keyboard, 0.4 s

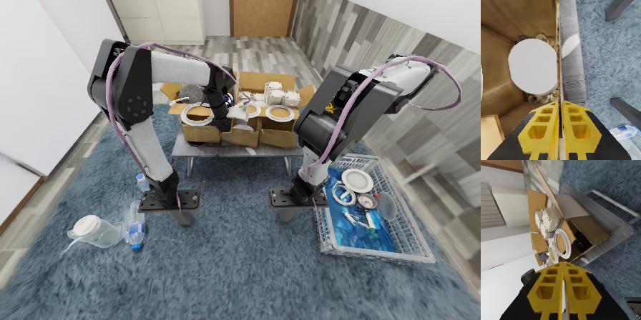R 295 318 473, -41 58 70, 28 82 -50, 0. L -41 451 507, 26 96 5, -12 9 -99, 4. Camera 799, 1 79 61, 100 -2 0

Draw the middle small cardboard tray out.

L> a3 r1 s25 x4
